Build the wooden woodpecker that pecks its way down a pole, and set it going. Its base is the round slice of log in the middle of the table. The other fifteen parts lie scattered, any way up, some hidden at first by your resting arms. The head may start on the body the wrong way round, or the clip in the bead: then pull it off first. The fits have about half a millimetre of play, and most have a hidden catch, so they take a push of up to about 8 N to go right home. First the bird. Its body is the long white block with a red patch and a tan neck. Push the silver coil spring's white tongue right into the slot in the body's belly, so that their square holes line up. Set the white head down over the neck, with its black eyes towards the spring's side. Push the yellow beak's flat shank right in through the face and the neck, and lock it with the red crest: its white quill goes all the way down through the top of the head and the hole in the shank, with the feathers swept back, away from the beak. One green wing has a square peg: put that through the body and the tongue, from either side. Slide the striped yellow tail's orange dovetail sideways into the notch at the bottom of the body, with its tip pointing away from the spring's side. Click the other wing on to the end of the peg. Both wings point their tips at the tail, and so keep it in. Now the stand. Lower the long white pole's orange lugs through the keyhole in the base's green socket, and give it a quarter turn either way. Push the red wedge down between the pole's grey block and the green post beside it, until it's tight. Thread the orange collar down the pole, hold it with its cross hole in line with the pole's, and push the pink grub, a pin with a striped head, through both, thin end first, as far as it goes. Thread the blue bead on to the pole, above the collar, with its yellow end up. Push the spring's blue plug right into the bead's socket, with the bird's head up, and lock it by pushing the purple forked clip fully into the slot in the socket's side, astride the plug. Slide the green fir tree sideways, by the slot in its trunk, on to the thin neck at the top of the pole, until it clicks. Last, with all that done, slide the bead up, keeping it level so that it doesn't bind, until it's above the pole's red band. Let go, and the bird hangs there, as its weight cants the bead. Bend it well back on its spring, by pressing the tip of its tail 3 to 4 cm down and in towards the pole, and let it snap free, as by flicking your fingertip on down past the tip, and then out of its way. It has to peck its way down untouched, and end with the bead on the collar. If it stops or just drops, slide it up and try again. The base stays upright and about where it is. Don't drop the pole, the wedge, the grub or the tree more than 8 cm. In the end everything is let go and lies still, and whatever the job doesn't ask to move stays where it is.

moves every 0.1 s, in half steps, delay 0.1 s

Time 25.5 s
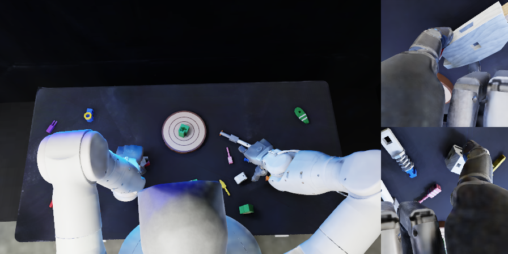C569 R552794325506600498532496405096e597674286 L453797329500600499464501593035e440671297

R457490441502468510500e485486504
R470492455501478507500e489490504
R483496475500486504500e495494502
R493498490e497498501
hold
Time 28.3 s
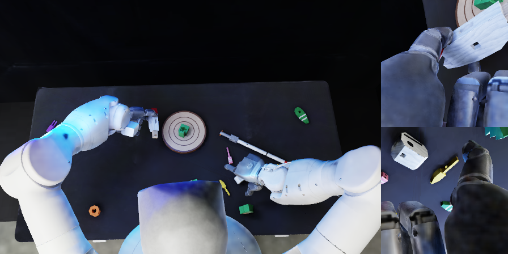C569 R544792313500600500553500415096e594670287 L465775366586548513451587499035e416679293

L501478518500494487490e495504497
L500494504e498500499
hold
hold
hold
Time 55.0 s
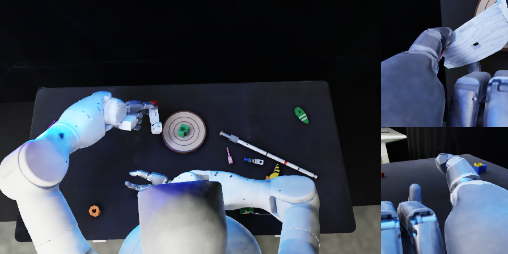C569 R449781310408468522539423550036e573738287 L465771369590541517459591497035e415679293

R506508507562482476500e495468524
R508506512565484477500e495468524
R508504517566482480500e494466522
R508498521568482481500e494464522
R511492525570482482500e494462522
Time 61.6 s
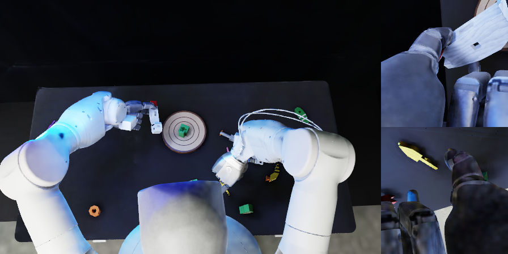C569 R532793311500600500585500552058e567676300 L465771369590541517459591497035e415679293

R499508502
R500508500
R498506499
hold
hold
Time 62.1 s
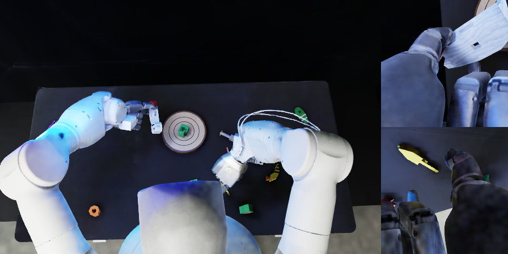C569 R532795311500600500585501552058e567677301 L465771369590541517459591497035e415679293

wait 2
L502496496500502500490e498496499
L508488486502510496490e495492496
L514476474502520490490e491488491
L517466459503528484490e487484490
L516458446503536479490e484482486
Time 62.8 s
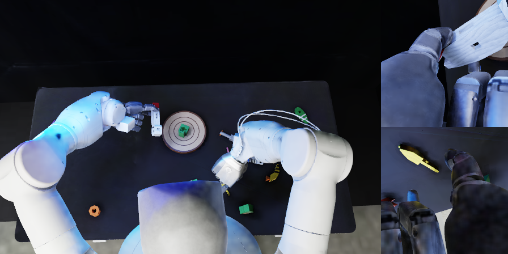C569 R532795311500600500585501552058e567677301 L468768365593536507464593502035e414677291

L516452437501538478490e482482483
L513448429501538478490e482480483
L507448426499538478490e482480481
L502452428498536479490e483484484
L497460435497530483490e485486484
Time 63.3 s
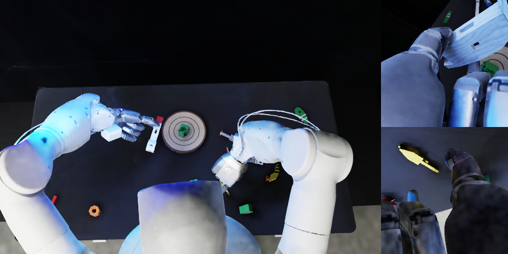C569 R532795311500600500585501552058e567677301 L471754346595516472487598512035e409672287

L497468450497522488490e490490489
L496482470499514493490e494494493
L498494490499506497490e498500499
hold
hold
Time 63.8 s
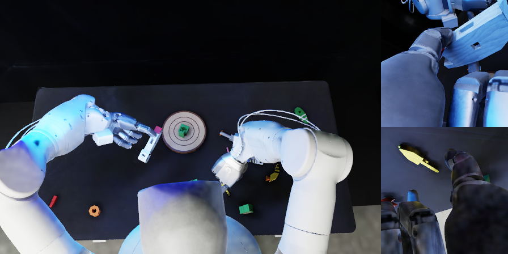C569 R532795311500600500585501552058e567677301 L471749337591508458497599511035e407670285

hold
hold
R498508499500500500468
R494518499500500500468
R492520498500500500491
R494516499
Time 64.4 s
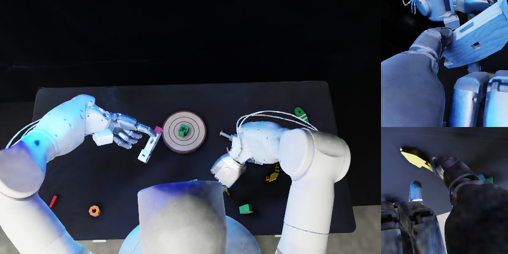C569 R531797311499600500586501552025e566679301 L471749337591508458497599511035e407670285

R495514497
R495514497
R496512500
R496510500
R496510498
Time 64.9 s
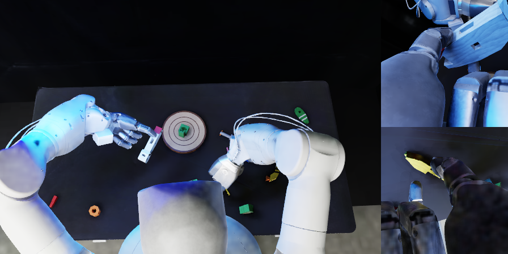C569 R530801311499600500586501552025e565683302 L471749337591508458497599511035e407670285

R496510498
R496508498
R498506499
R500506500
R500508500
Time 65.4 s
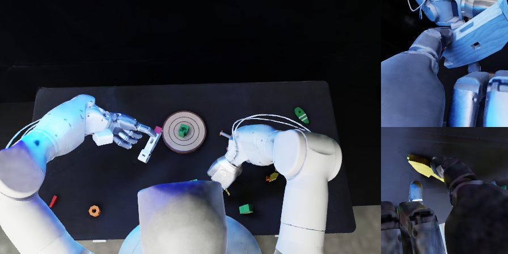C569 R529803311499600500586501552025e565684303 L471749337591508458497599511035e407670285

R500508500
R500506500
R500506500
R500506500
R500506500
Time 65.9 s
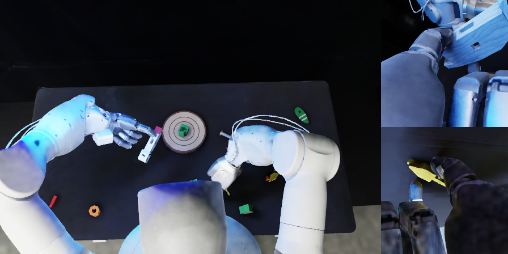C569 R529805311500600500586500552025e564686303 L471749337591508458497599511035e407670285

R501506498
R501506498
R500504500500500500489
R500502500500500500489
R500502500
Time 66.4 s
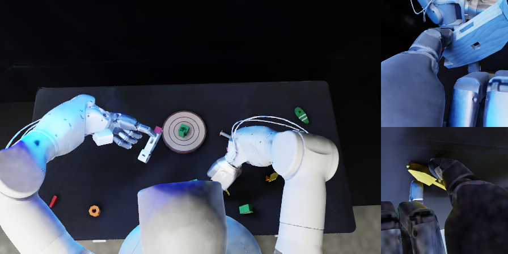C569 R529807311500600500586500552018e564687303 L471749337591508458497599511035e407670285

R500504500
hold
hold
hold
hold
R500500500500500500485
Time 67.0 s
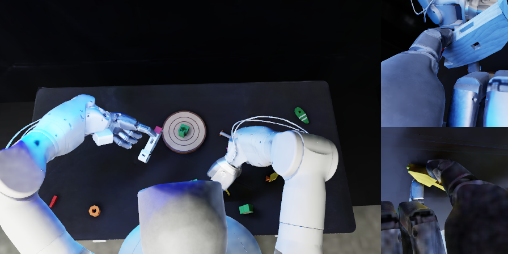C569 R529807311500600500586500552016e564688303 L471749337591508458497599511035e407670285

R500500500500500500485
R500500500500500500493
R500500500500500500493
R500500500500500500493
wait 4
R500488500
R500476500
R502472501
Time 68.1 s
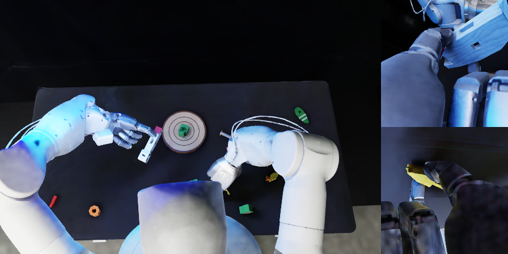C569 R529805311499600500586501552010e564686303 L471749337591508458497599511035e407670285

R502472501
R502472501
R502486501
hold
hold
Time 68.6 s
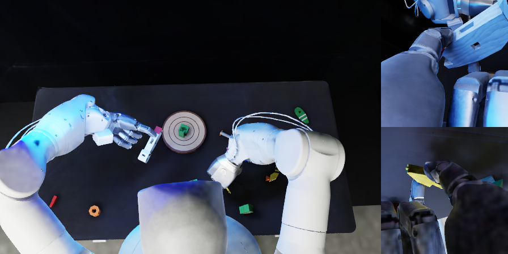C569 R528800311499600500586501552010e565681302 L471749337591508458497599511035e407670285

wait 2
R499488497499508502493
R494476495498516504493
R492474498500518504493
R488484497499524506493
R484492492498534508493
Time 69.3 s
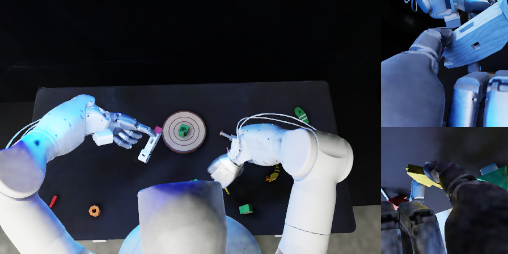C569 R527796310497600499591503541010e568678301 L471749337591508458497599511035e407670285

R482494492497536507493e547504489
R481492493494536508493e550508488
R480492491494536508493
R479492493495536506493
R479488493491536505493
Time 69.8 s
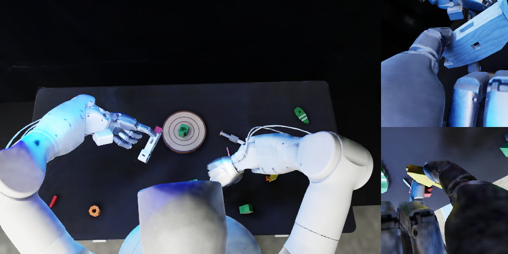C569 R522794307489599497599511508010e578678298 L471749337591508458497599511035e407670285

R479488493489536504493e532504488
R478488494489536504493e532506488
R479486493489536506493
R478484494487534505493
R479484497486532502493
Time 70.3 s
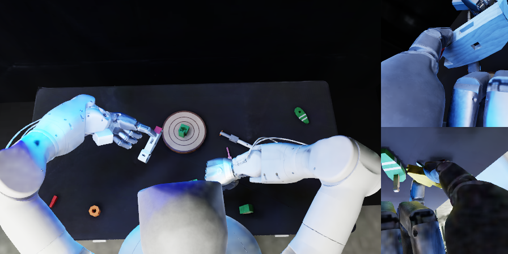C569 R516790305483598491595514473010e585679295 L471749337591508458497599511035e407670285

R480484495484532501493
R478484494483534503493
R478484496483532503493
R479482497481530502493
R490490498488518501493
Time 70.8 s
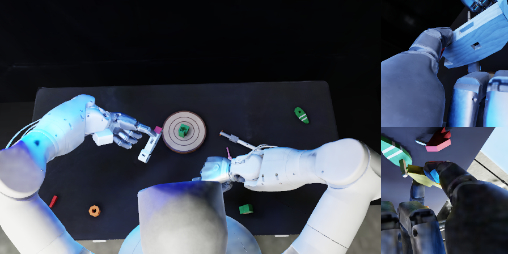C569 R510786304476595481582509443010e588679294 L471749337591508458497599511035e407670285

R489490499488518501493
R481484498481526502493
R488490497488516501493
R490490498488516503493
R483482499479526503493
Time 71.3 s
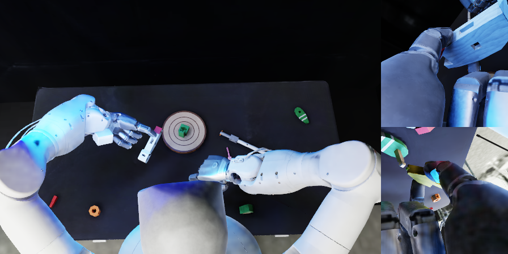C569 R507783303471592474570502429010e590679292 L471749337591508458497599511035e407670285

R489490499487516500493
R489490499486514502493
R483482499479524503493
R489488499486514502493
R489490499486514502493
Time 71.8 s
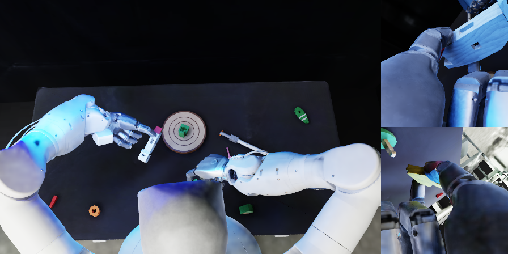C569 R503779303463586465556490417010e593680291 L471749337591508458497599511035e407670285

R483482499479524503493
R491488500486514502493
R491488500485514504493
R483482499475522506493
R489490499484512501493
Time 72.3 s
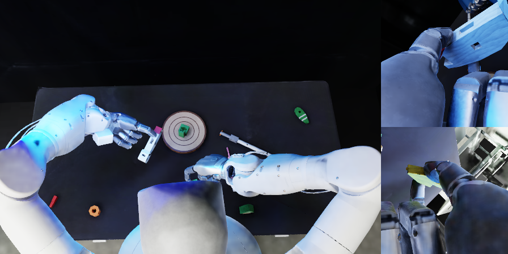C569 R499775302453578458542477412010e595682290 L471749337591508458497599511035e407670285

R491488500486512502493
R486482502475522506493
R484480501471522506493
R482480501472522507493
R484480501472522509493
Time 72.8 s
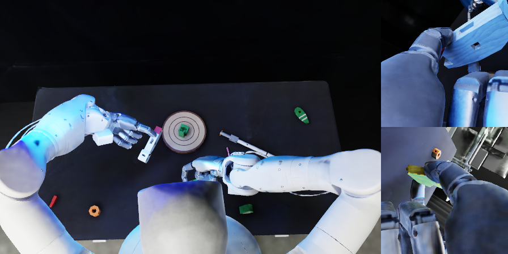C569 R496770302442565451528459413010e597684289 L471749337591508458497599511035e407670285

R485480500470522508493
R484480501470520508493
R484480501472520509493
R486480502472520509493
R486480502472520509493
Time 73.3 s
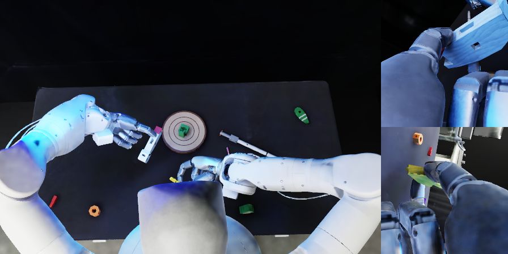C569 R491764303427545449516438423010e599688288 L471749337591508458497599511035e407670285

R484480501471520511493
R484480501471520511493
R486480502471520511493
R485480504471518511493
R483480503471518511493
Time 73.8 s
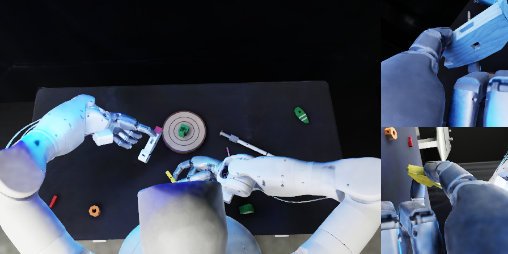C569 R487759304414522454510420441010e601692287 L471749337591508458497599511035e407670285

R484480501471520511493
R486480502469520510493
R486480502469518510493
R486480502471518511493
R485480504471518511493
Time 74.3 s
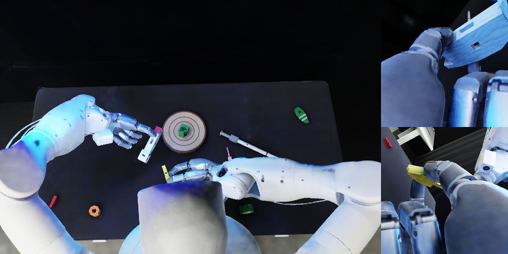C569 R482753304405501468511407465010e603697286 L471749337591508458497599511035e407670285

R483478503471520511493
R483478503471520511493
R492488503484510506493
R492488503484510506493
R485482504474516508493
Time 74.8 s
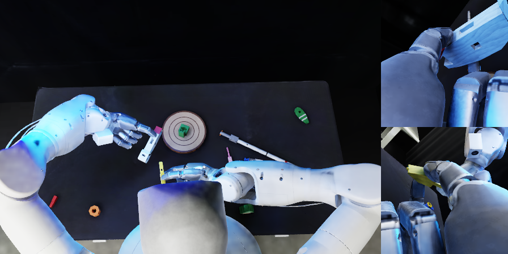C569 R479748305402487484516402486010e603701285 L471749337591508458497599511035e407670285

R490488502482510505493
R491488500482510505493
R486482502472514507493
R490488502482510505493
R490486502483510503493
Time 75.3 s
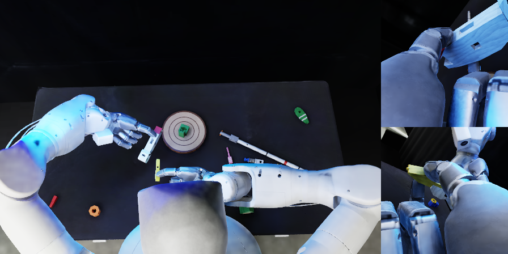C569 R476744306402479499521402505010e602704285 L471749337591508458497599511035e407670285

R487480505473514505493
R490488502482508505493
R490488502482508505493
R486480507472514507493
R490486502482508505493
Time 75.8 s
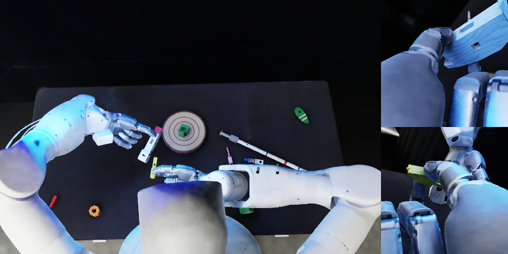C569 R473739307404476514527406522010e601706286 L471749337591508458497599511035e407670285

R490486502481508502493
R486480507472512505493
R489488504480506504493
R489488504480506504493
R487482505470508504493
